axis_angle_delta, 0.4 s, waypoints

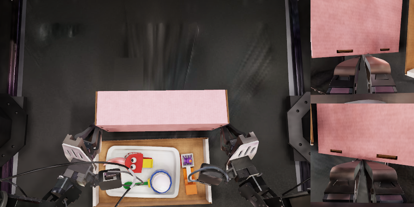R 12 -170 94, 81 29 -52, 53 3 85, 0. L 9 150 101, 81 -29 -51, -53 -1 -85, 0. Camera -10 5 717, 12 0 -99, 0 -100 0

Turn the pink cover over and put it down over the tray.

right position: 0.9 1.4 1.9; rotation: 0.22 0.96 0.17 11.1
left position: 0.8 -1.0 1.4; rotation: -0.12 0.97 -0.21 10.7
